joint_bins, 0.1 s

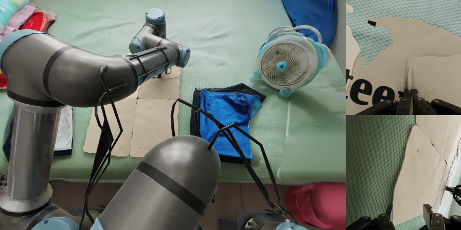R joints 147 -43 143 -227 -134 115, 279 51 36, 82 -1 -57, 54 31 78, 51. L joints 64 -41 74 -123 -90 139, 735 87 22, 0 0 -100, 27 -96 0, 6. Camera 79 0 814, 45 2 -89, 2 -100 -1

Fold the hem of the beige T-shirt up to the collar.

128 128 128 128 128 128 150 130 127 130 125 123 130 0
